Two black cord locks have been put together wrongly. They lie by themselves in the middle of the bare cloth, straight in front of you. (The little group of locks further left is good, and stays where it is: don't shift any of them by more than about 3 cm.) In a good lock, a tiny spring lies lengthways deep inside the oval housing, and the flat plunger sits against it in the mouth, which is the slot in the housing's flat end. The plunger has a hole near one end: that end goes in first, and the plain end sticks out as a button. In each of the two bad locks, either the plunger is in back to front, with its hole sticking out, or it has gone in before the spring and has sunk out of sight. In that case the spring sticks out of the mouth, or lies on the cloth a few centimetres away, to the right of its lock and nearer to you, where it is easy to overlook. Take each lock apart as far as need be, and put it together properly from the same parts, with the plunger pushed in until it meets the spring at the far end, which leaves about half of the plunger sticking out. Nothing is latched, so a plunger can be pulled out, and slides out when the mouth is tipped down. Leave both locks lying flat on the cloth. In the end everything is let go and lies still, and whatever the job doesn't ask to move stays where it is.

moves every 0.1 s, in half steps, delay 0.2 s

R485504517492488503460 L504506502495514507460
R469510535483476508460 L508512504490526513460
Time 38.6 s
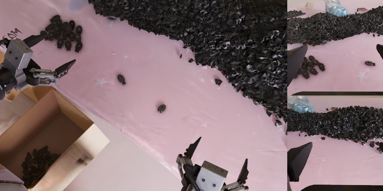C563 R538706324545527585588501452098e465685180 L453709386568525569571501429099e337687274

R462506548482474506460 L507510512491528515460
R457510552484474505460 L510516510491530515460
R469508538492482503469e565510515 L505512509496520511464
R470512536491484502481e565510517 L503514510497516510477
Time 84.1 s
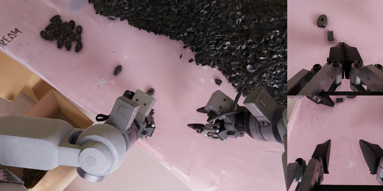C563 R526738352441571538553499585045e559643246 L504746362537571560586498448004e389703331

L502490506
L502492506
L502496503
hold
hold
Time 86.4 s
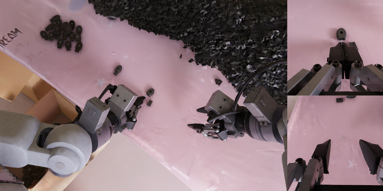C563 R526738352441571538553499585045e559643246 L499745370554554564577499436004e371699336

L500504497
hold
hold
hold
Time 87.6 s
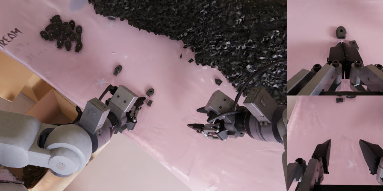C563 R526738352441571538553499585045e559643246 L500746371555554564577499436004e371699336

L505504509
L502502506
L501500502
L501500502498500501510
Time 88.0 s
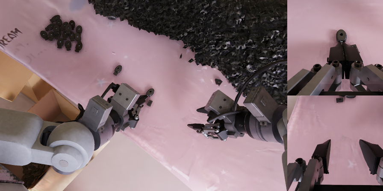C563 R526738352441571538553499585045e559643246 L501746372555554564577498436004e372699337

L500500500498500501510
L500500500500500500508
hold
hold
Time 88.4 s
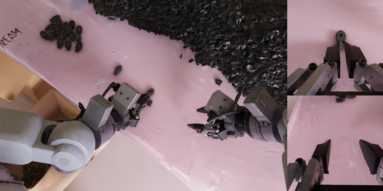C563 R526738352441571538553499585045e559643246 L501746372555554564577498436012e372699337

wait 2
L493490495494500505500
L488478489487500510500
L496474482487490510509
L508474481489480506509
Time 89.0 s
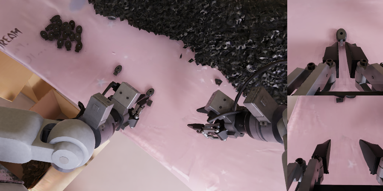C563 R526738352441571538553499585045e559643246 L500746371553558562577499436013e373699336

L516482475490482503506
L504492489495490504500
L502502493495492504500
L501508492494490502500
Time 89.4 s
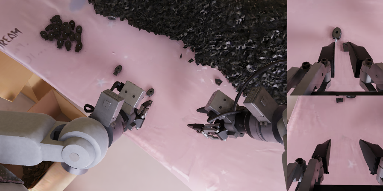C563 R526738352441571538553499585045e559643246 L501742367543565563583498445021e381703332

L506506488494488502500
L503508488492486503500
L504506486492488503500
L502504493497492502500
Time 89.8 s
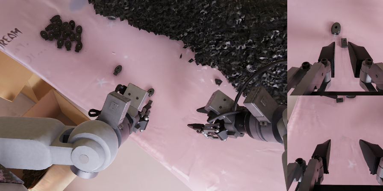C563 R526738352441571538553499585045e559643246 L501743366536568563587498451022e386704328

hold
hold
hold
hold
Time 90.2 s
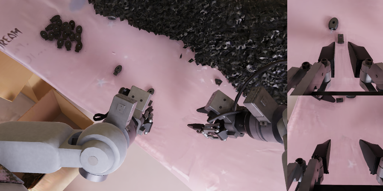C563 R526738352441571538553499585045e559643246 L501744364533570563589499455022e390705326

L503502508
L507508515500498500500
L507512512
L505512506
L501510502
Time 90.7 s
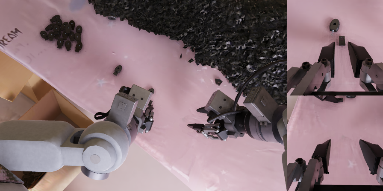C563 R526738352441571538553499585045e559643246 L502745366532570564590499457022e390705326

L500508500
L500506500
L500506500
L499506498498500501485
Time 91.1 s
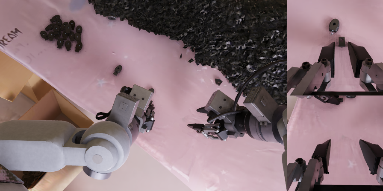C563 R526738352441571538553499585045e559643246 L502746366532570564590498457022e390705326

L499504498498500501485
L500504497500500500490
L500504497
L500504497
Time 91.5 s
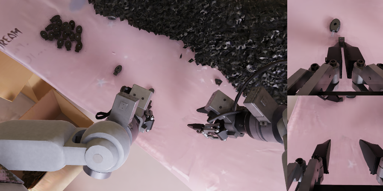C563 R526738352441571538553499585045e559643246 L502746367532570564590499457008e390705326

L500504497
L502494499
L502484499
L502486499
L502488503
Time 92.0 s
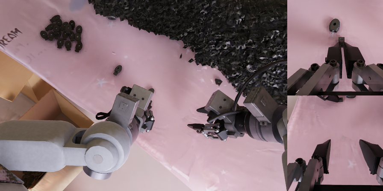C563 R526738352441571538553499585045e559643246 L502746366531571563590499456008e391705326

L501490504
L501490504
L502492506
L501494504
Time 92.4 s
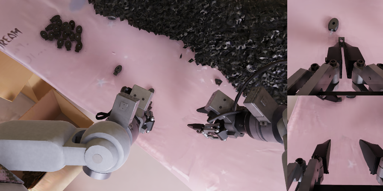C563 R526738352441571538553499585045e559643246 L502745366532571563590499456008e391705326

L500496503
hold
hold
hold
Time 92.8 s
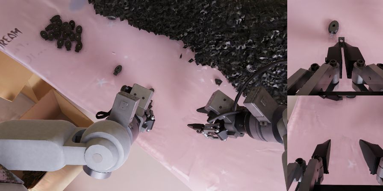C563 R526738352441571538553499585045e559643246 L502745366532570564590499457008e390705326

R484496512500504500500 L498494501500508500500
R470492526500508500500 L497488502502514499500
R450494537501508502500 L489488506505524496500
R442500543501508502500 L487494503506532495500
R457502526 L487496503503520498500
R463506521500502500500 L493498498503516498500
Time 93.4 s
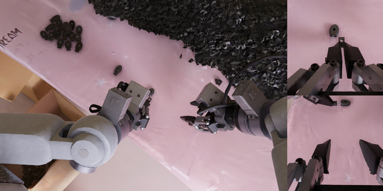C563 R520737359444572542559499581045e558644248 L500743368543568560582499443008e382703332

R470510526500506500500 L498500497502520496500
R461508525 L485506504503518498500
R472506517500502500500 L493500501503514498500e469472538
R481508515500504500500e492518503 L496504498502512499500e479474537
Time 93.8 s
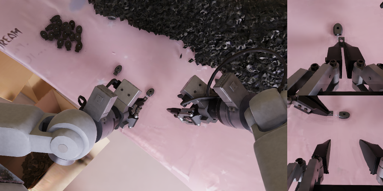C563 R514739363445572543561499579045e557646251 L499743368550566556575498434008e373699337

R483508511e492520503 L500504500502512499500
R483508511500502503500 L497508500502510499500
R489506512500504500500 L499506498502508499500
R490508510 L499506498502508499500
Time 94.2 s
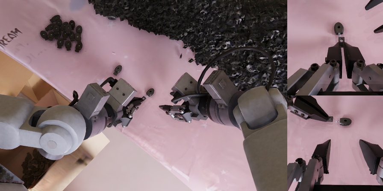C563 R510740366446571544562499578045e556649253 L498744368556564552569499428008e368694343

R486508508 L499506498500508497500
R486508508500502500500 L496506501502508499500
R494506505 Le494488515
R496500501 Le500492513
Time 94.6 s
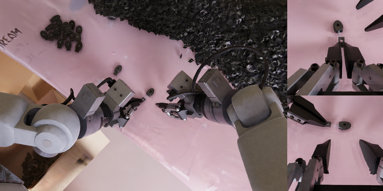C563 R508742368447572545564499577045e555650254 L497745368559563550565499424008e365692345

R496498501
hold
hold
hold
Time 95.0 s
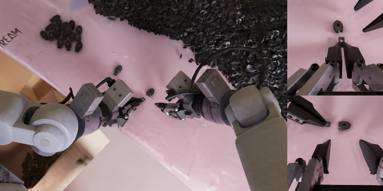C563 R508742368447572545564499577045e555650254 L497745368560563549564499423008e365691347

hold
L503506500491500507500
L504510502484500515500
L507504509492500509500
L507504512
L507504509505500496500e505488519
L506504508508500491500e498486517
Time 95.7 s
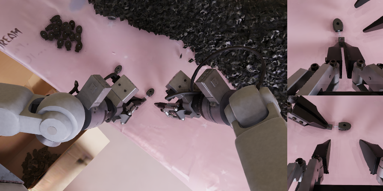C563 R508742368447572545564499577045e555650254 L498746369556570545564498424008e368691348

L502504506509500493500
L502506503506500495500
L506504501
L505504503
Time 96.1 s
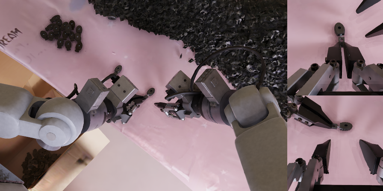C563 R508742368447572545564499577045e555650254 L499746370559564549565498424008e367690350

L504504505
L501504507
L498504507
L496504508
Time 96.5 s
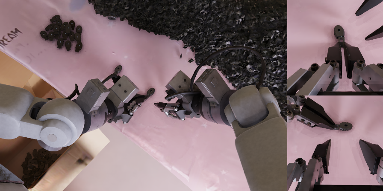C563 R508742368447572545564499577045e555650254 L500746371560563549564498424008e368690350

L496504508502496499500
L497504510503492498500
L502504506503490498500
L507502502503490498500
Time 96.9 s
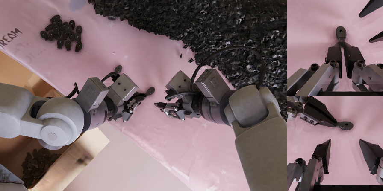C563 R508742368447572545564499577045e555650254 L500746373560562551566498425008e368690350

L503502500
L500504500
hold
hold
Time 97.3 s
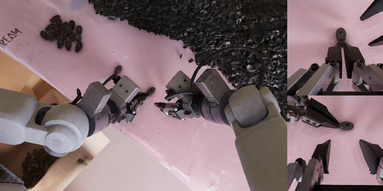C563 R508742368447572545564499577045e555650254 L501746373558560555570498428008e370692348

hold
L500502500500500500517
L500502500500500500517
L499502498500500500513
hold
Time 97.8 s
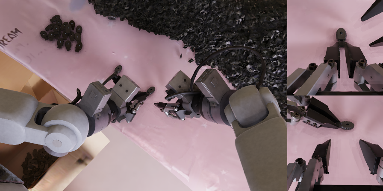C563 R508742368447572545564499577045e555650254 L501746373558560555570498428015e370692348

R489502512500506500500 L492496493
R475506523501510502500 L487488487
R463506524501510502500 L474480474
R465506523498512501500 L467472462
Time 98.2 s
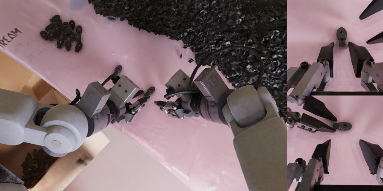C563 R507743370449572547567499574045e555651254 L500746373558560555570499429024e369692348

R475508517500506500500 L468468459
R485512510 L475466461
R500512503 L486470476
R503508500 L494478487
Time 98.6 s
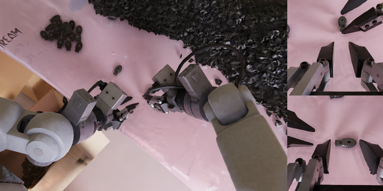C563 R500744375451571550571499570045e553654256 L492742366557561555570499429024e364691346

R503504500500500500482 L499486496
R502502499500500500482 L502492499
R502502499500500500487 L503492500
L503492500
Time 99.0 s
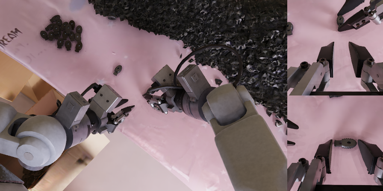C563 R500745375451571550571499570036e553655257 L491740363558561555570498428024e361690346

L503492500
L501494502
L501496502
R502502499500500500516
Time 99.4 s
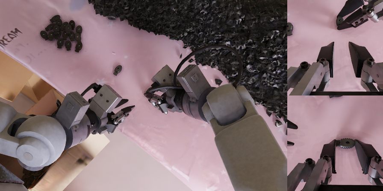C563 R500745375451571550571499570030e553655257 L491739363558560555570498428024e361690346

R502502499500500500516
R502502499500500500512
hold
hold
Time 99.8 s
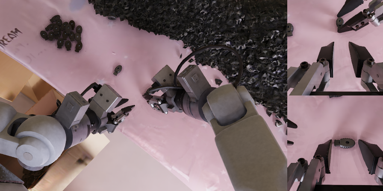C563 R500745375451571551571499570044e553655257 L491739363558560555570498428024e361690346

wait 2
R505490493
R510478490
R516468488
R514462489
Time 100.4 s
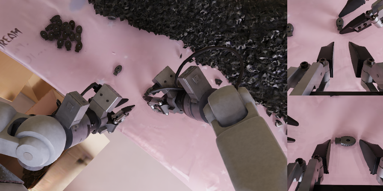C563 R501745374451571550571500570045e553654256 L491739363558560555570498428024e361690346

R514466492
R511470494
R506474498
R506478498
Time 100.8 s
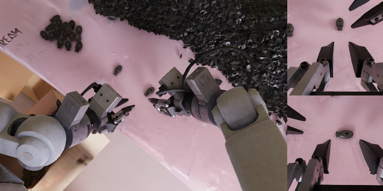C563 R504740370451572550571500570045e555651252 L491739363558560555570498428024e361690346

R506480498e501502489
R508482497e501502489
R506484498
R505484496
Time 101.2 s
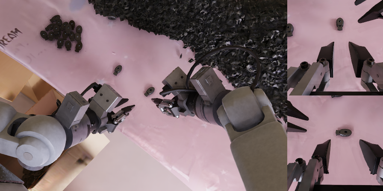C563 R506737369451572550571499570045e556650249 L491739363558560555570498428024e361690346

R503486500
R501488504
R499490506
R499490506
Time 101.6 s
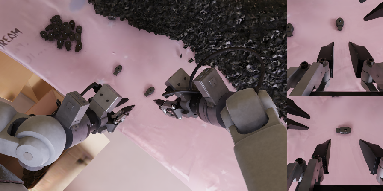C563 R507736367451571550571500570045e557649247 L491739363558560555570498428024e361690346

R499494506
hold
hold
hold
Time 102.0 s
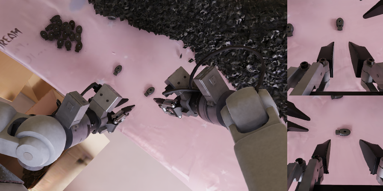C563 R507735368451571550571499570045e557649247 L491739363558560555570498428024e361690346

hold
hold
hold
hold
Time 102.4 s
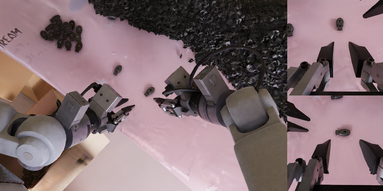C563 R507735368451571550571499570045e557649247 L491739363558560555570498428024e361690346

hold
hold
hold
hold
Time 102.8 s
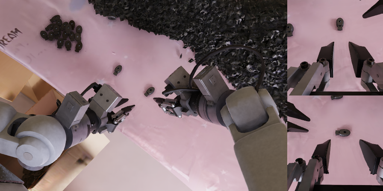C563 R507735368451571550571499570045e557649247 L491739363558560555570498428024e361690346

hold
hold
hold
hold
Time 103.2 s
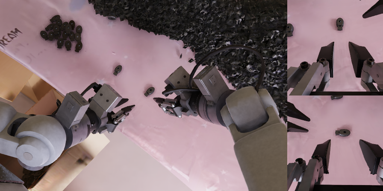C563 R507735368451571550571499570045e557649248 L491739363558560555570498428024e361690346

done
